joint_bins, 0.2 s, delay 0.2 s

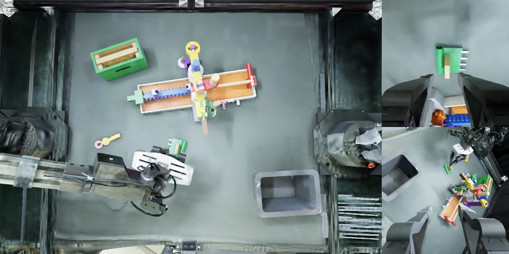R joints 6 -64 32 -4 78 132, -7 -298 331, -1 68 -74, 57 61 55, 40. L joints -13 15 15 19 53 80, -32 41 61, 22 -19 -96, 26 96 -13, 32. Camera -5 -7 717, 7 1 -100, 1 -100 0

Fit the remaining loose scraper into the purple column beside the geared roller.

130 128 128 127 128 130 162 129 130 129 129 125 128 128
